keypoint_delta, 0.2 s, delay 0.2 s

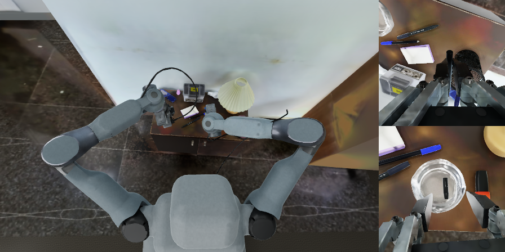R 144 1045 487, 12 90 42, 98 -17 7, 50. L -96 961 481, 16 96 22, -95 21 -22, 7. Camera 1114, 1 91 41, 100 -1 0

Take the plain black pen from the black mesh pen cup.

R500500500495500500504499501 L547590475465488534453500523
